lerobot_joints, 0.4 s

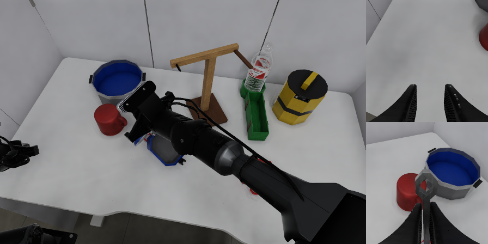R joints 47 108 -77 31 5 -42, 334 129 239, 50 72 -48, 85 -51 14, 6. L joints 22 42 -29 0 42 1, 191 388 200, 56 23 -80, 38 -92 0, 26. Camera 20 -46 716, 52 9 -85, 17 -98 0
{"right_j1.pos": 47.0, "right_j2.pos": 107.7, "right_j3.pos": -77.3, "right_j4.pos": 30.5, "right_j5.pos": 4.8, "right_j6.pos": -41.9, "right_grip.pos": 6, "left_j1.pos": 21.8, "left_j2.pos": 42.4, "left_j3.pos": -28.6, "left_j4.pos": -0.2, "left_j5.pos": 42.1, "left_j6.pos": 0.5, "left_grip.pos": 26}

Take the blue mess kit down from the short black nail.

{"right_j1.pos": 51.8, "right_j2.pos": 118.6, "right_j3.pos": -96.2, "right_j4.pos": 27.8, "right_j5.pos": 31.6, "right_j6.pos": -48.1, "right_grip.pos": 0, "left_j1.pos": 21.8, "left_j2.pos": 42.4, "left_j3.pos": -28.6, "left_j4.pos": -0.2, "left_j5.pos": 42.1, "left_j6.pos": 0.5, "left_grip.pos": 26}
